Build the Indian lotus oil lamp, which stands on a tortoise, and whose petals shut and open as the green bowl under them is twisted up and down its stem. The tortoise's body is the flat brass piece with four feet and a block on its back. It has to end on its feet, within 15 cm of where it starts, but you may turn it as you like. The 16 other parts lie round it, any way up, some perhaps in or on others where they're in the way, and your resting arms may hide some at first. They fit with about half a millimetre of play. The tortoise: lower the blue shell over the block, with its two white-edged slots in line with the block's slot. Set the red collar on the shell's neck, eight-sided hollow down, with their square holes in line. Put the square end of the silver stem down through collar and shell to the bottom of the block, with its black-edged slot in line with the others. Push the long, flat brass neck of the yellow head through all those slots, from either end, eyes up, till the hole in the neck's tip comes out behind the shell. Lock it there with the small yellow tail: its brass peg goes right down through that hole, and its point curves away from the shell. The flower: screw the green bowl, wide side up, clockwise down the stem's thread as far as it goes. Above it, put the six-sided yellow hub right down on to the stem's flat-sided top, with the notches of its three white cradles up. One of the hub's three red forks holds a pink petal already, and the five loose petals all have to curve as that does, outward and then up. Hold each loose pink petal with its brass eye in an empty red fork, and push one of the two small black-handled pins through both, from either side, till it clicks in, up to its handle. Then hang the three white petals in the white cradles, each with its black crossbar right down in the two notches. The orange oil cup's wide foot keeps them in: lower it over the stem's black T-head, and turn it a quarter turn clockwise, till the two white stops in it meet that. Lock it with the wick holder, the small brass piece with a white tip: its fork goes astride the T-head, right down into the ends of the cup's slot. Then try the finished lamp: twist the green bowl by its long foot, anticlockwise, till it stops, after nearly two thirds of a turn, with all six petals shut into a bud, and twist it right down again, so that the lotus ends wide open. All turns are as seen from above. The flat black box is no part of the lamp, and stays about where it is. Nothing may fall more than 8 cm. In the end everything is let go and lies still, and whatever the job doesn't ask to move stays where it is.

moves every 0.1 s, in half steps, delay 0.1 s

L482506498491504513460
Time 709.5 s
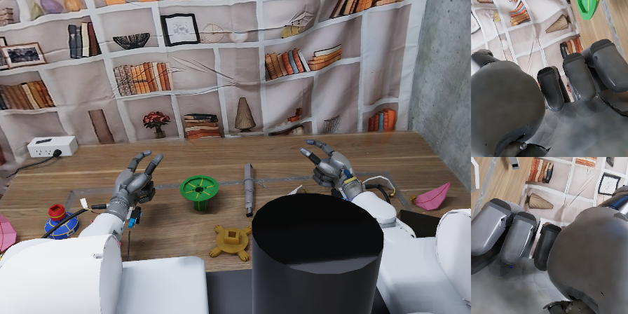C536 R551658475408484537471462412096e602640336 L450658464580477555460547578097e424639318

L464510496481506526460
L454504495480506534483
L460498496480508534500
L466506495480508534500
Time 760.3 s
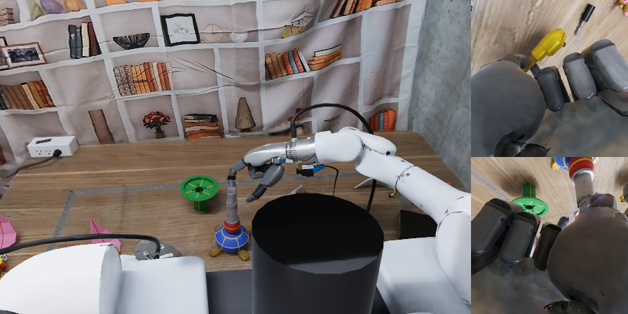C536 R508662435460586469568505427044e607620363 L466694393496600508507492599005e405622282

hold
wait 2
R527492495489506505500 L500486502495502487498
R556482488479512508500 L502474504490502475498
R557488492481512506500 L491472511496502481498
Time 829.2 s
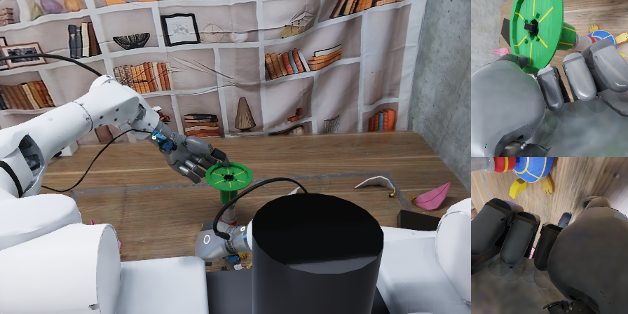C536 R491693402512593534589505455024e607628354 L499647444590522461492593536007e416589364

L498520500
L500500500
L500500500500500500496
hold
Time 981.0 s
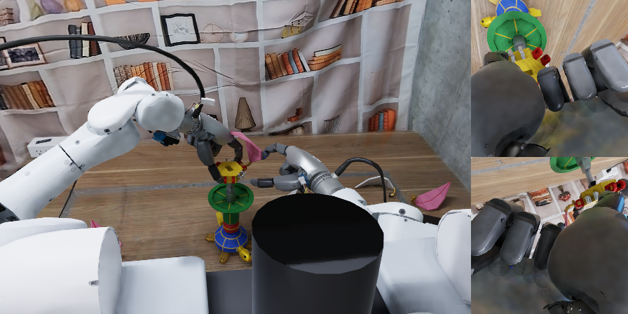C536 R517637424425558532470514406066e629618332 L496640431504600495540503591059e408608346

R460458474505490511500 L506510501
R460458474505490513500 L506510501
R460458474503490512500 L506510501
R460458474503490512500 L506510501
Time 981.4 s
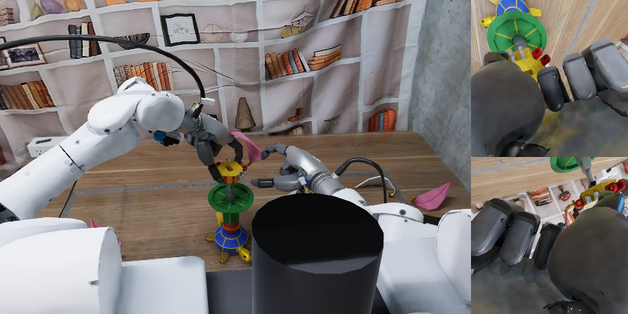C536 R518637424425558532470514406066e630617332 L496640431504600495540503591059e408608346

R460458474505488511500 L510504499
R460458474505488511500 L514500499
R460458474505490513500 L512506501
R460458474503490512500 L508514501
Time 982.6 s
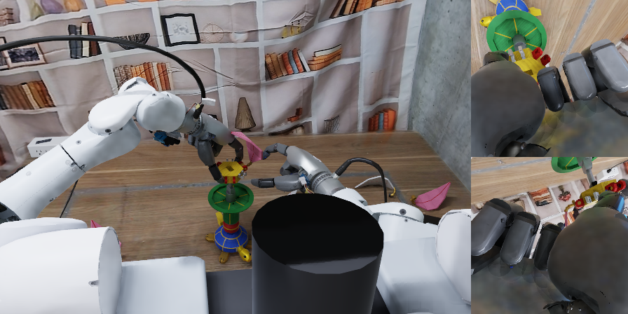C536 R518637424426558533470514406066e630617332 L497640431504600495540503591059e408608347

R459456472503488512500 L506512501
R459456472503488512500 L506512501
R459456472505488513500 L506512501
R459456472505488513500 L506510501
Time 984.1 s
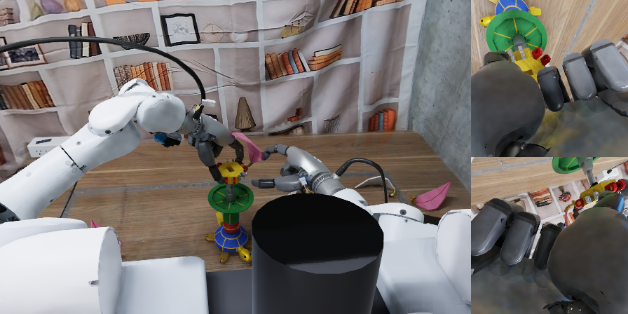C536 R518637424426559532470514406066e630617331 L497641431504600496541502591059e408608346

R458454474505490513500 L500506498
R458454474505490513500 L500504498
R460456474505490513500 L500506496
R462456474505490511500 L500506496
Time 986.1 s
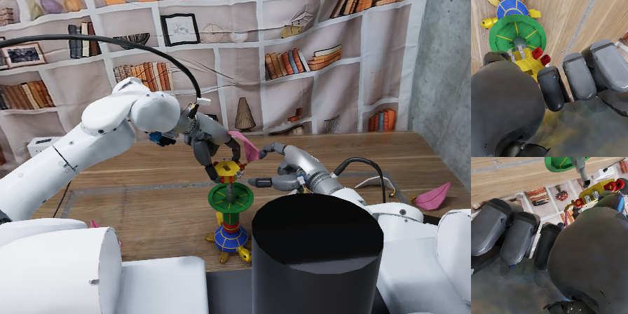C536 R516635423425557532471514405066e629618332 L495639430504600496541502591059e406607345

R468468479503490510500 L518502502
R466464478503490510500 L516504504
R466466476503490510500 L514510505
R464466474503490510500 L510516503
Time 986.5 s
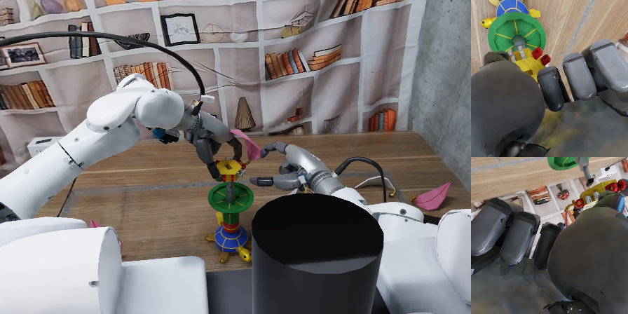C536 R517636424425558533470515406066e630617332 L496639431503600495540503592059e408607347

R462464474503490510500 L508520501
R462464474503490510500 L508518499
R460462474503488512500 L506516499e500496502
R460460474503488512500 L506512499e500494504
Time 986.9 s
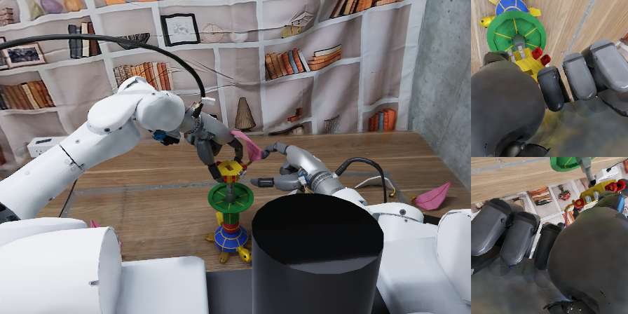C536 R518636424426558533470514406066e630617332 L496640431504600495541503591059e408607346

R460458474505490513500 L506510499
R460458474505490511500 L506510499
R460458474503488510500 L506510499
R460458474503488512500 L506510499
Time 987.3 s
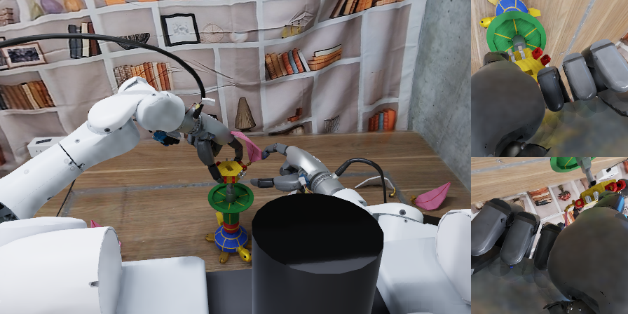C536 R517637424425558532470514406066e629618332 L496640431503600496541503591059e407606347

R460456474505490513500 L506510499
R460458474505490511500 L506510499
R460458474505490511500 L506510499
R460458474505488513500 L506510499
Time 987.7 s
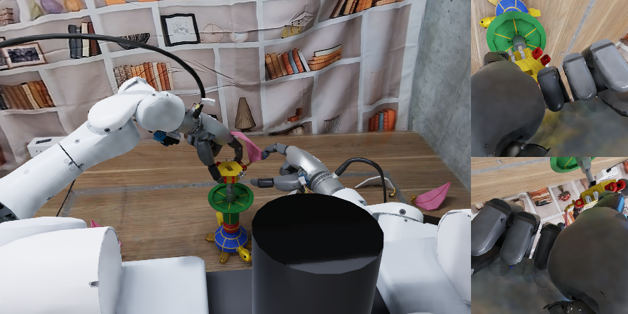C536 R517637424426558532470514406066e629618332 L496640431503600496540503591059e407606346

R460458474505488513500 L506510499
R460458474505490513500 L506510499
R460458474503490510500 L506510499
R460458474503490510500 L506510499
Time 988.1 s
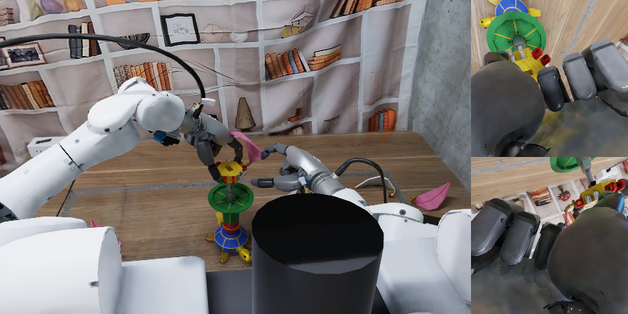C536 R517637424425558533470514406066e630617332 L496640431503600496540503591059e407606346

R460456474505488513500 L506510499
R460458474505488513500 L506510499
R460458474505490513500 L506510499
R460458474505490513500 L506510499
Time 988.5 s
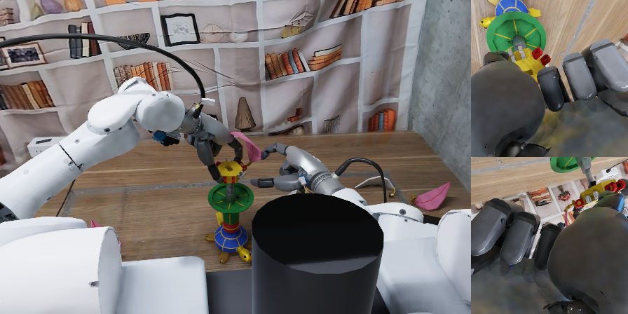C536 R517637424425558532470514406066e630617332 L496640431503600496541503591059e407606346

R460458474505490513500 L506510499
R460458474503488510500 L506510499
R460458474503488510500 L506510499
R462456474505490511500 L506510499
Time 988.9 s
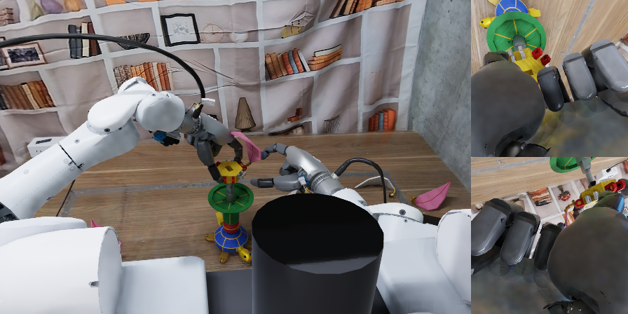C536 R517637424425558532470514406066e629618332 L496640431503600496540503591059e407606346

R462458474505490513500 L506510499
R460458474505490513500 L506510499
R460458474505490511500 L506510499
R460458474505488511500 L506510499
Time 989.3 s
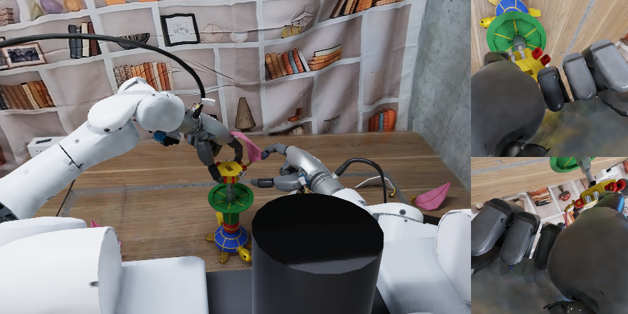C536 R517637424425558533470514406066e630617332 L496640431504600496541503591059e407606346

R460458474503488512500 L506510499
R460458474503488512500 L506510499
R460458474505490513500 L506510499
R460458474505490511500 L506510499
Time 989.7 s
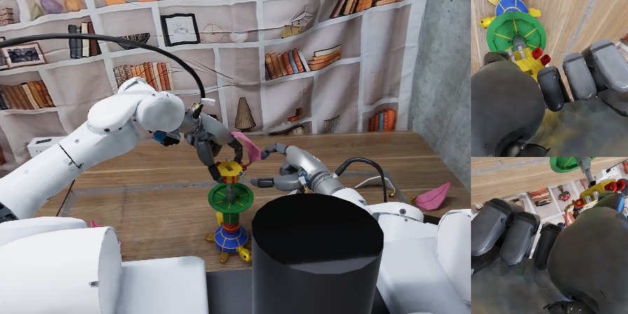C536 R517637424425558532470514406066e630617332 L496640431504600496540503591059e407606346

R460458474505490511500 L506510499
R460458474503488512500 L506510499
R460458474503488512500 L506510499
R462456474505490511500 L506510499
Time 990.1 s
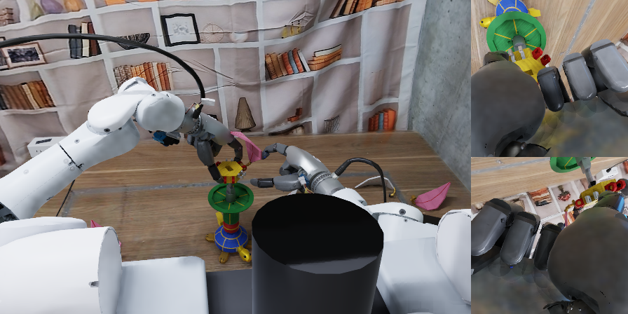C536 R517637424425558532470514406066e629618332 L496640431504600496540503591059e407606346

R460458474505490511500 L506510499
R460458474505490513500 L506510499
R460458474505488513500 L506510499
R460458474505488513500 L506510499
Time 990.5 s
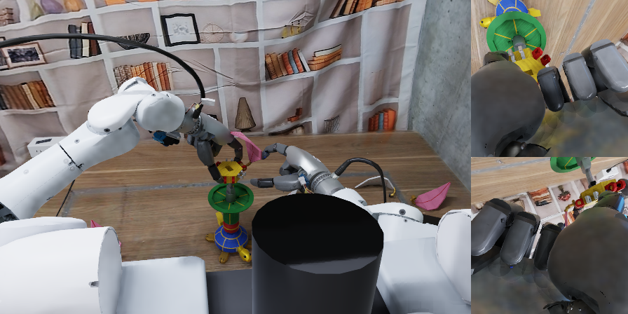C536 R517637424426558533470514406066e629618332 L496640431504600496541503591059e407606346

R460458474505490513500 L506510499
R460458474503490510500 L506510499
R460458474503488510500 L506510499
R460458474505488513500 L506510499
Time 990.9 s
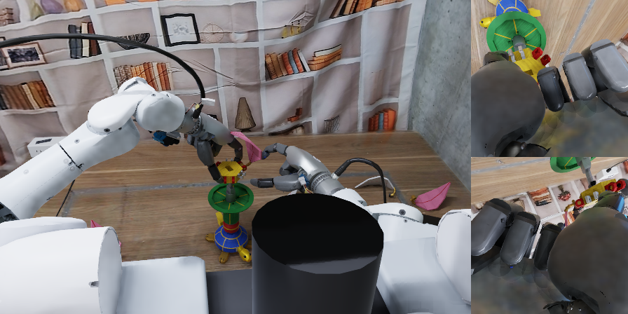C536 R517637424426558533470514406066e629618332 L496640431504600496541503591059e407606346

R460458474505490513500 L506510499
R460458474505490513500 L506510499
R460458474505490511500 L506510499
R460458474503488510500 L506510499
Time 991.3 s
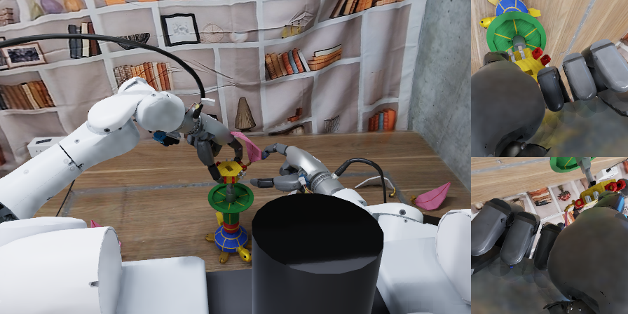C536 R517637424425558533470514406066e629618332 L496640431504600496541503591059e407606346

R460458474503488512500 L506510499
R462456474505490513500 L506510499
R462458474505490511500 L506510499
R460458474505490511500 L506510499
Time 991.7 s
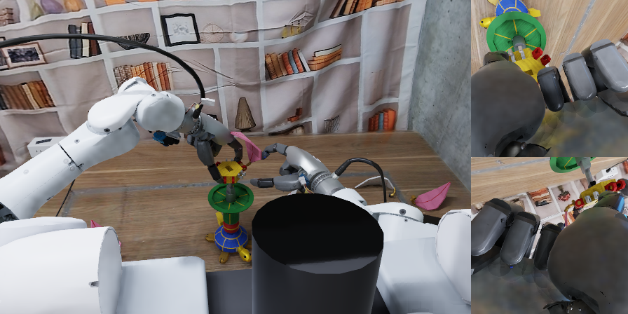C536 R517637424425558532470514406066e629618332 L496640431504600496541503591059e407606346

R460458474505490511500 L506510499
R460458474505488513500 L506510499
R460458474503488512500 L506510499
R462458474503490512500 L506510499
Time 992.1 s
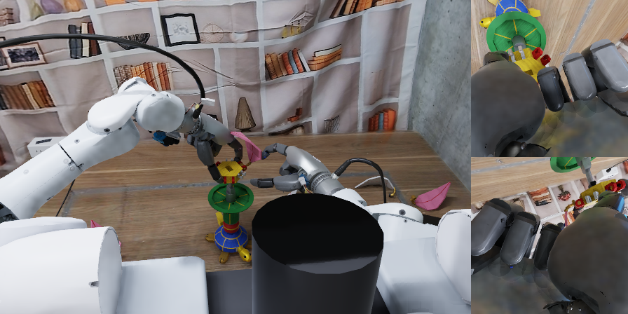C536 R517637424425558532470514406066e629618332 L496640431504600496541503591059e407606346

R462458474505490511500 L506510499
R460458474505490511500 L506510499
R474460475505490511500 L508504497
R486460477503490512500 L508498497
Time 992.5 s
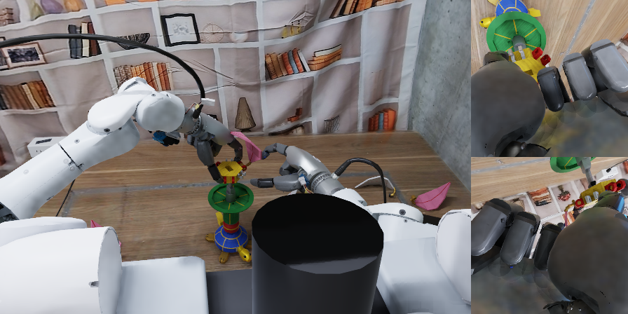C536 R518637424425558532470514406066e630617331 L496640431504600495541503591059e407606346

R492462475505490511500 L506494499
R496466476505492509500 L502494504
R491470465503492506500 L497498508
R488472459503494506500 L497502508
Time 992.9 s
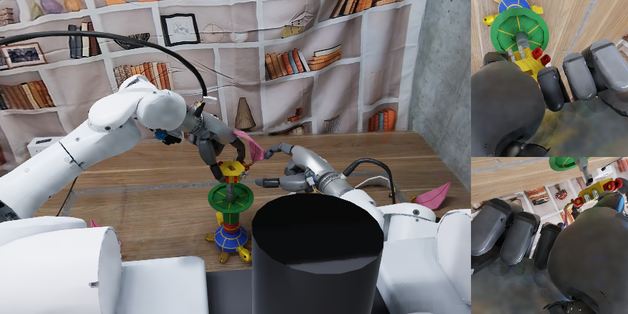C536 R520634422423556531472514405066e634612328 L497639430504600495542503591059e407606347

R484476456501494506500e505500474 L497502508
R491490473e500510478
R503498488
R503498488
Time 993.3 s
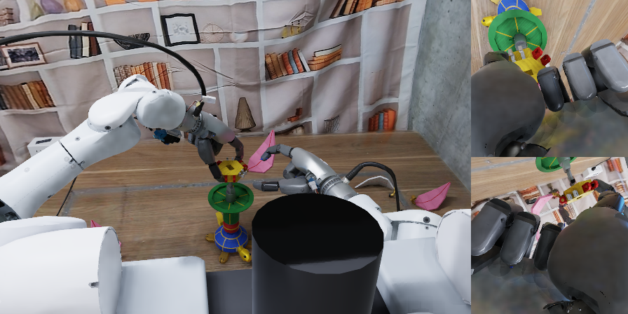C536 R518631415420553529475514404066e635610325 L497639431504600495541503591059e407606347

R500498484
R500498484 Le498490504
R500498484e498508480 Le496488504
R501498486e498512478
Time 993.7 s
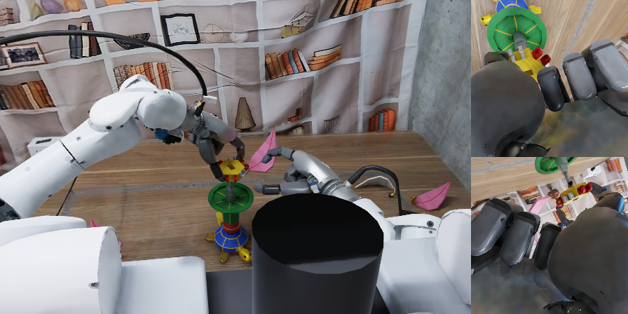C536 R518631412420553529475514404066e636610323 L497639431504600495541503591059e407606347

R501498490
hold
hold
hold
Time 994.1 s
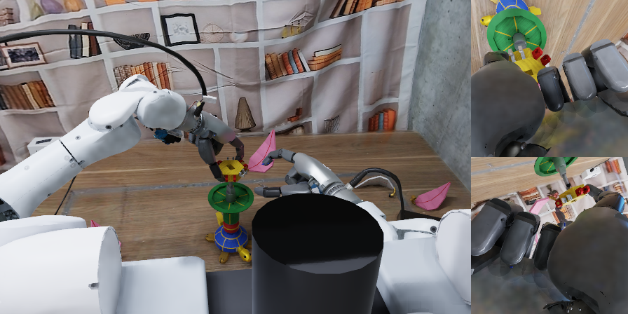C536 R518631410420553529475514404066e636611320 L497639431504600495541503591059e407605347

hold
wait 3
L502504502498500502490
L504506504
L500510504
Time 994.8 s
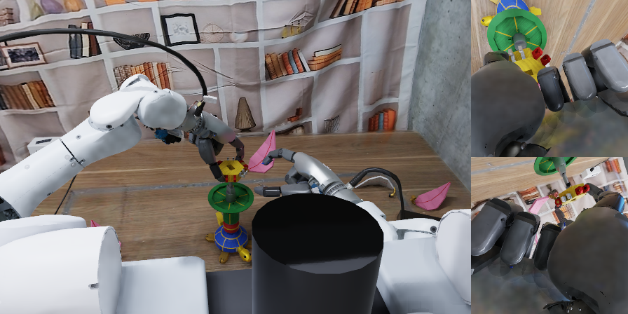C536 R518630411420553529475514404066e636611320 L497640431503600494541504591059e407605348

L496514502
L496512502
L496512500
L498510500
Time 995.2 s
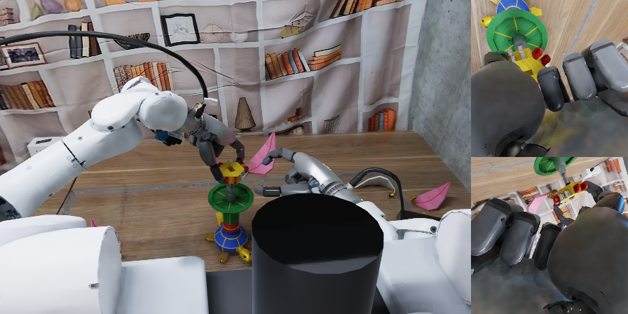C536 R518630411420553529475514404066e636611320 L497641431503600494541504591059e407605348

L498512500
L498514500
L498516500
L496516500
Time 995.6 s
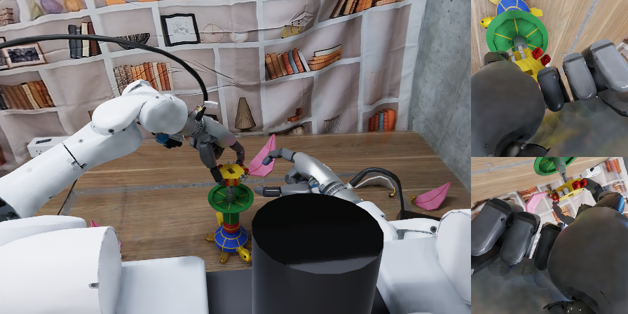C536 R518630411420553529475514404066e636611320 L497643431503600494541504591059e407606347

L496516500
L498516500
L498518500
L498516500
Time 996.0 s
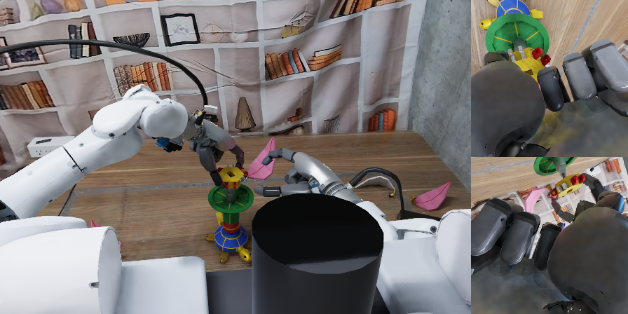C536 R518630411420553529475514404066e636611320 L497645431503600494541504591059e407606347

L498516500
L498516500
L498516500
L498516500
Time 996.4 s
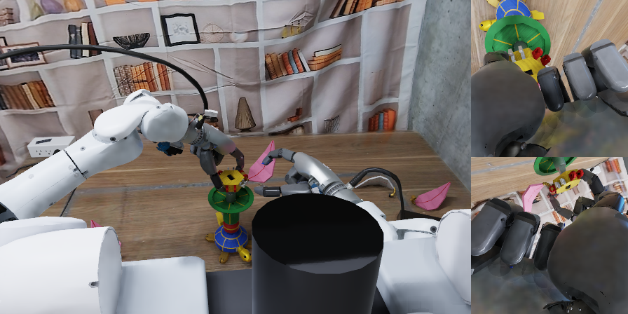C536 R518630411420553529475514404066e636611320 L497648431503600494541504591059e407607346

L498516500
L498518500
L498518500
L498516500
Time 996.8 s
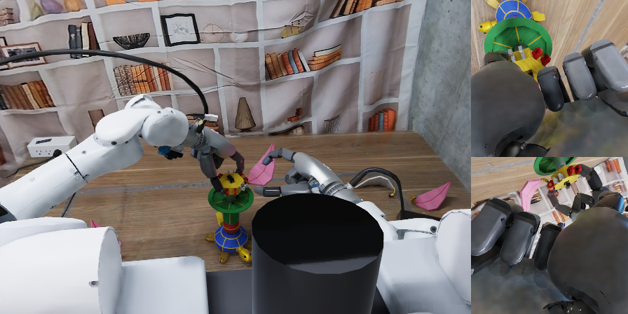C536 R518630411420553529475514404066e636611320 L497650431503600494541504591059e407608346

L498516500
L498516500
L498516500
L498516500
